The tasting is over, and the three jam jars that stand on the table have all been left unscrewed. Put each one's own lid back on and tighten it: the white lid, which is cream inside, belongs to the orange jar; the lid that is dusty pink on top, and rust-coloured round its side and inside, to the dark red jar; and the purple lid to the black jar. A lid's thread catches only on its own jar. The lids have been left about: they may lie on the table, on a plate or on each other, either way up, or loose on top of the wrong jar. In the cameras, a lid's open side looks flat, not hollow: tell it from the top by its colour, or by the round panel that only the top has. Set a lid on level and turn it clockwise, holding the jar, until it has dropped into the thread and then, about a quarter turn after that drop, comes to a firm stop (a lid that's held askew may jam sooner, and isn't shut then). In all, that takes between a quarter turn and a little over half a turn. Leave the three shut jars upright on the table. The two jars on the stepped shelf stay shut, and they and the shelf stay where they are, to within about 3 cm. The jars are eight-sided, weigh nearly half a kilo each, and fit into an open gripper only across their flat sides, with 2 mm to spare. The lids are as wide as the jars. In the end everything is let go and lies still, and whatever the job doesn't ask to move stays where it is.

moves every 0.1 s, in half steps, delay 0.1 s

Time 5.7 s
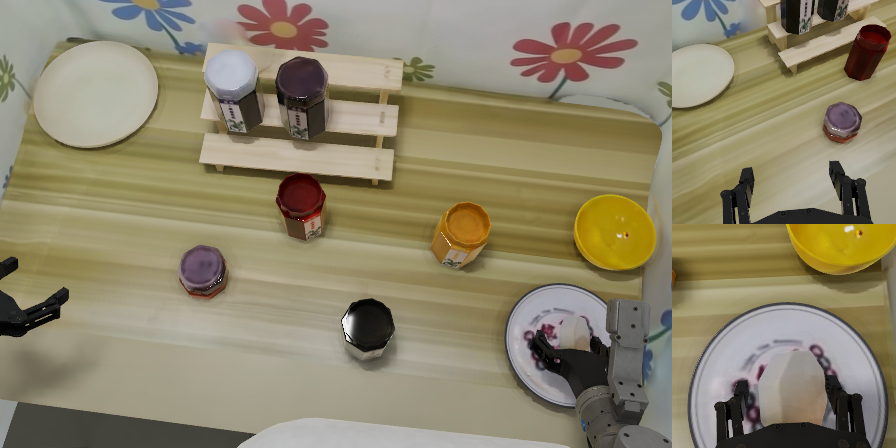C570 R586716283509576565599500486072e588644163 L410676298540559570587500450073e421646181

R503512492
R505512491
R505512491
R503512492
R501504494
R500496498
R496490499
R494484503
R493484505
R490486503
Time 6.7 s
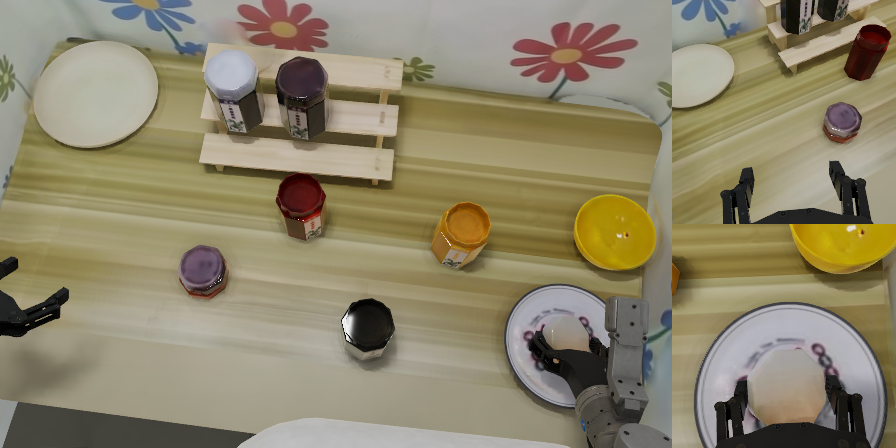C570 R585714283509577563599500486072e588644163 L410676298540559570587500450073e421646181

R488486502501502494500
R484484502501500490500
R482482502498500486500
R487480506499500480500
R487484510501500490500
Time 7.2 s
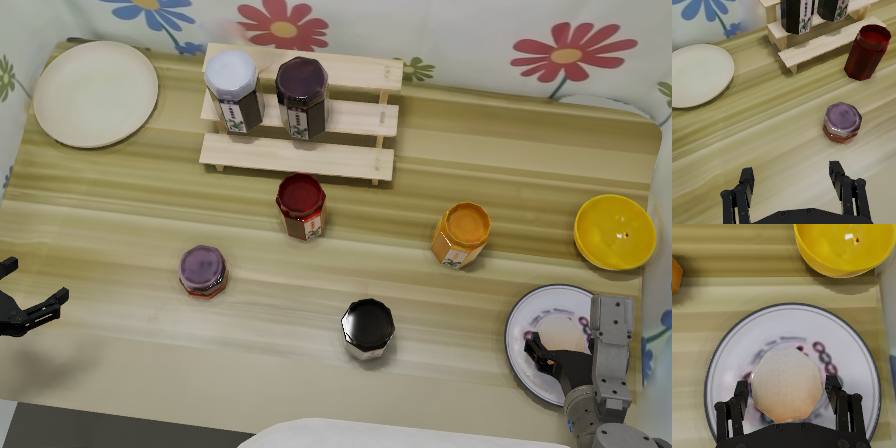C570 R583711282517577562598489486072e586645163 L410676298540559570587500450073e421646181

R491494507
R499496506
R501496504
R501496504
R501496504
R501498504
hold
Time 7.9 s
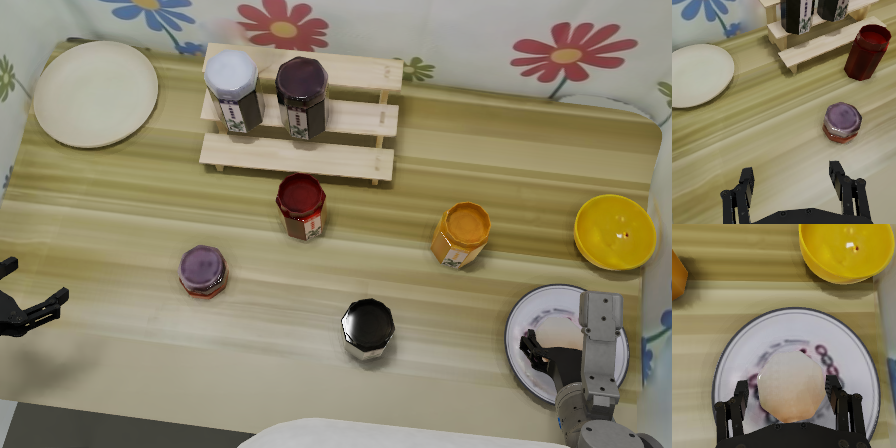C570 R581710283519576562598487486072e585646164 L410676298540559570587500450073e421646181

hold
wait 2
R502504502500488500500
R505510505500478500500
R510512501500480498500
R507516495498490498500
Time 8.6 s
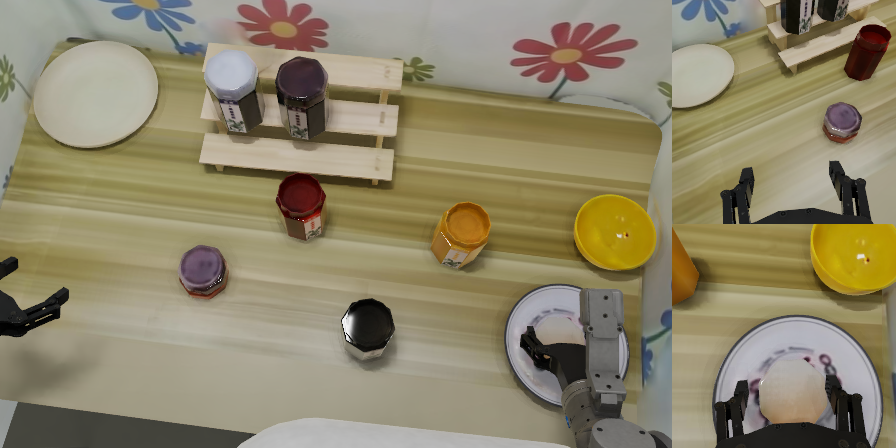C570 R581710285512575565599488496072e590645165 L410676298540559570587500450073e421646181

R505520491
R501514494
R501510496
R504508497
R506508497
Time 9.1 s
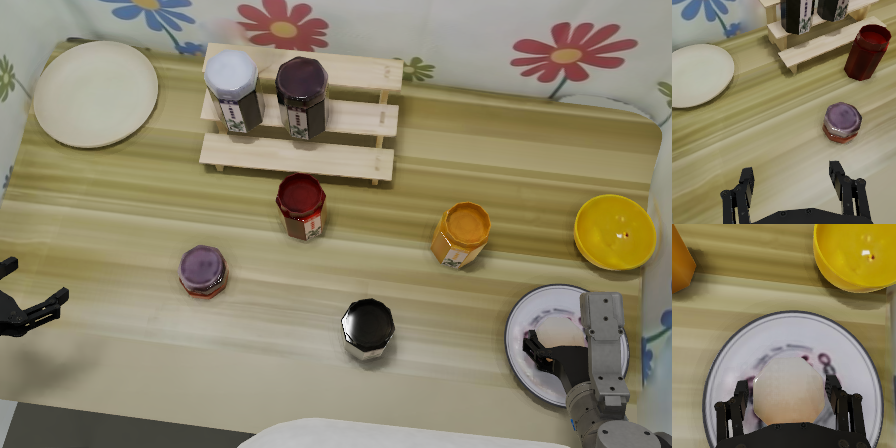C570 R582713284511576564599487497072e593643165 L410676298540559570587500450073e421646181

R508506499
R506504497
R504502497
hold
hold
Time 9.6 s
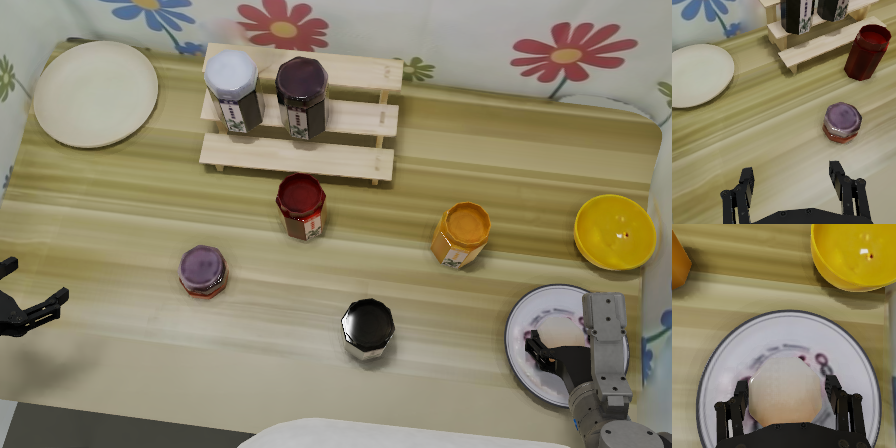C570 R583713284511576564599487498072e593643165 L410676298540559570587500450073e421646181

hold
R500502498
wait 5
R500504498
R500508498
R500510498
R498510500
R498508500501500506500
R498506502502500512500
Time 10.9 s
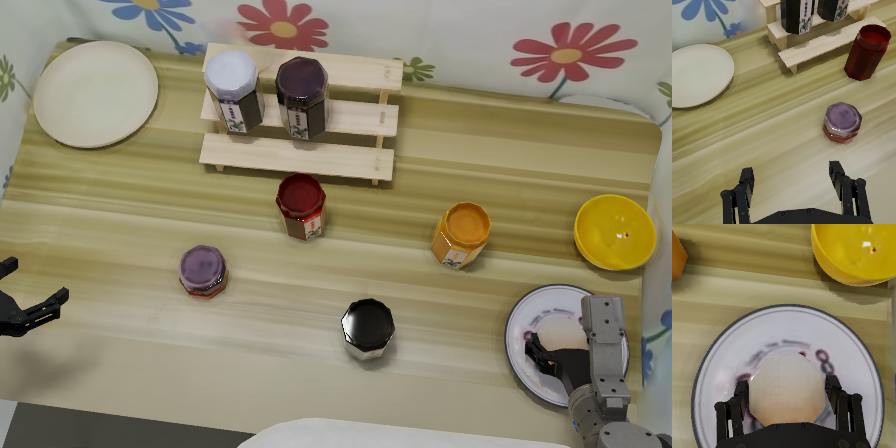C570 R583715283510576564599488498072e594643165 L410676298540559570587500450073e421646181

R504508501502500516500
R504512499500500518500
R506510499499500510500
R506502501
hold
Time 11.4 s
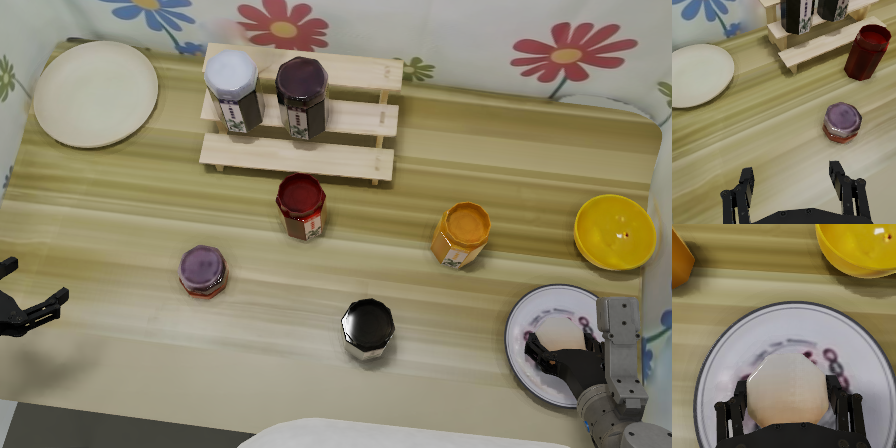C570 R583717284501577564600500498072e595642165 L410676298540559570587500450073e421646181

hold
hold
hold
R500500502500500500485
R500500502500500500485
R500500500500500500487
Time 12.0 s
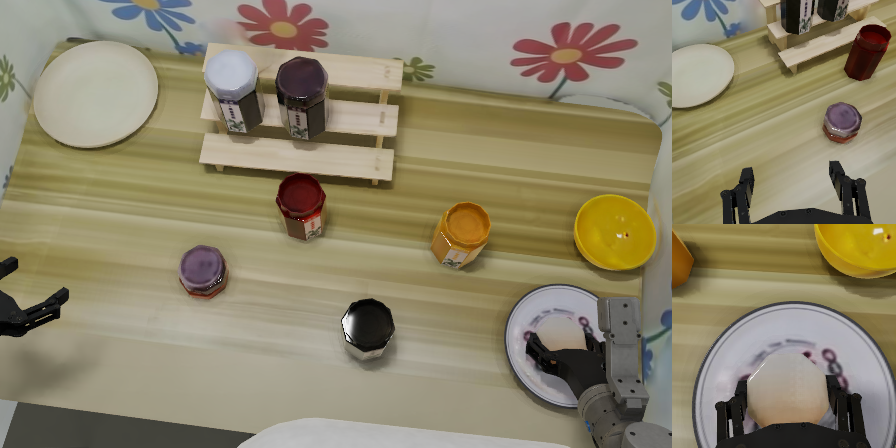C570 R584717284501577564600500498071e595641165 L410676298540559570587500450073e421646181

R500500500500500500487
R500500500500500500487
R500460500
R500420500
R501398504
R500398502
R502438502
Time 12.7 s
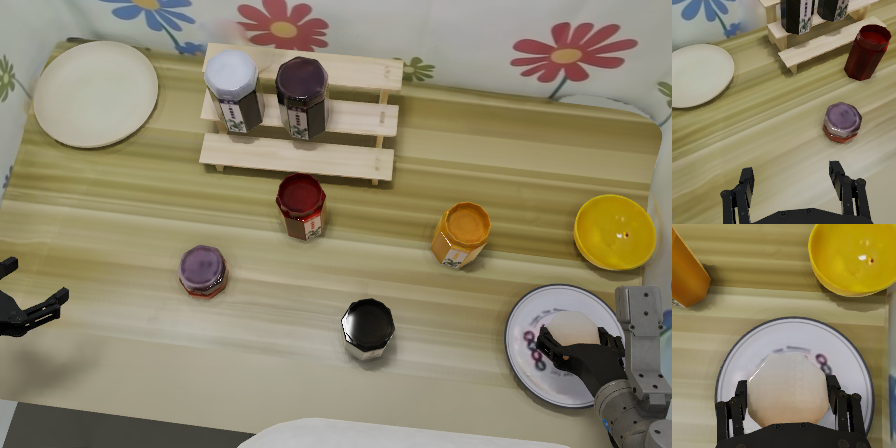C570 R583700284500577563600501498071e595640163 L410676298540559570587500450073e421646181

R502478502
hold
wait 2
R492506497499502504490e494502499
R467520498497502521490e486512502
R434534501494504543490e473526508
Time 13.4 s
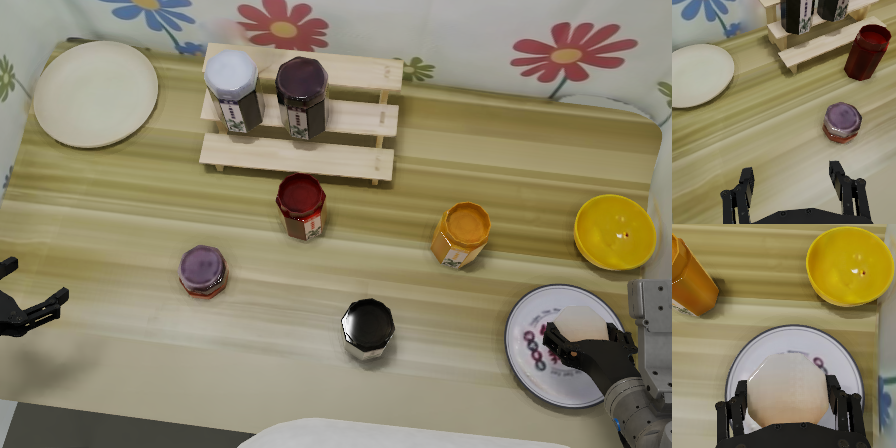C570 R580699283496578563600507498071e593641163 L410676298540559570587500450073e421646181

R403534512494506561490e462538515
R378520525499508577490e453546523
R362494539502510589490e445550528
R362462552505510592490e442550534
R375432562511510593490e441548541
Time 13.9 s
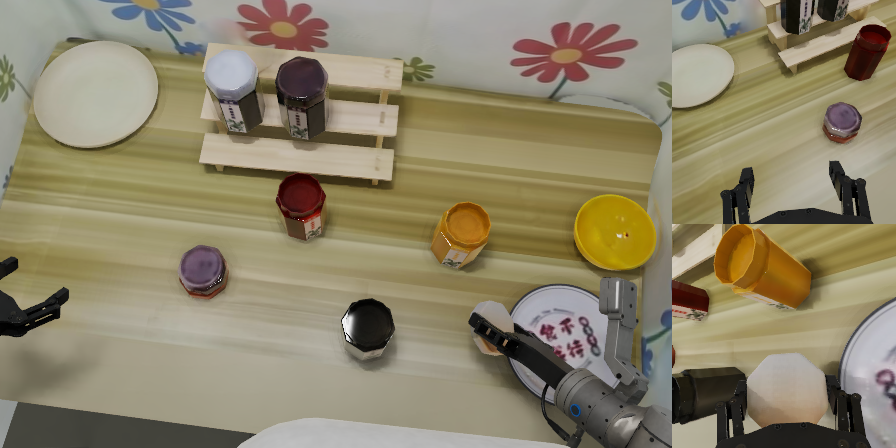C570 R548700289449558564569571491071e582650168 L410676298540559570587500450073e421646181

R398412569515510593490e443544542
R426404567514512585490e448538544
R452408559514510571490e455530539
R470426545511508553490e466522531
R486456528506504531490e479514521
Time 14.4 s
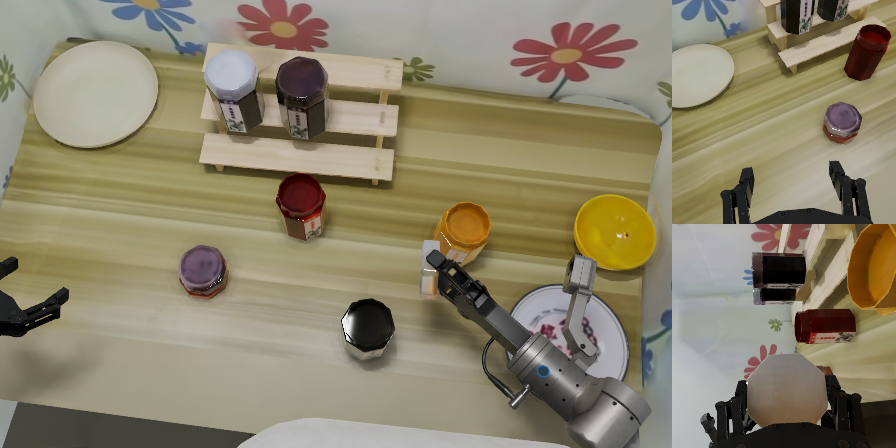C570 R531677304432505573505600498071e570658176 L410676298540559570587500450073e421646181

R494482513504502512490e491506511
R499494504
R498496502
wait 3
L505500503e500502502
L520502513503506495500e497506508
L544504526507512491500e496512517
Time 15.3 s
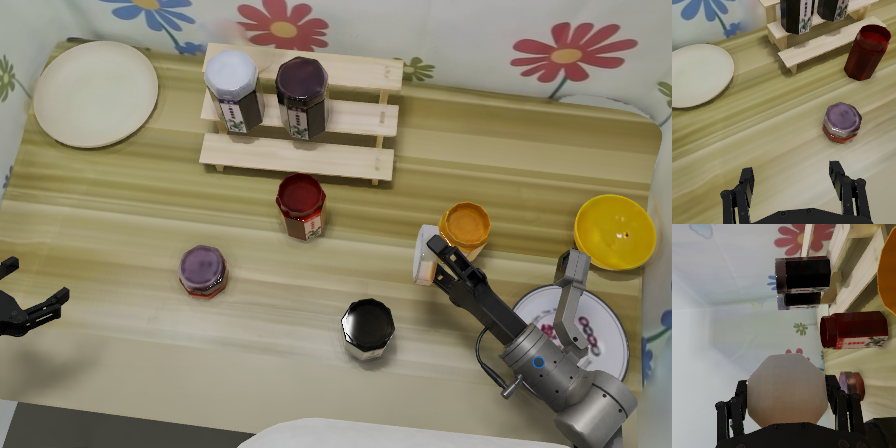C570 R530675305433500574500600500071e568659177 L412677299542558570586499449073e421647183

L566506537510516486500e494518527
L587502548512520482500e493522535
L606500554513526480500e490526544
L623496556517530479500e489528550
L634492552517532477500e490528556
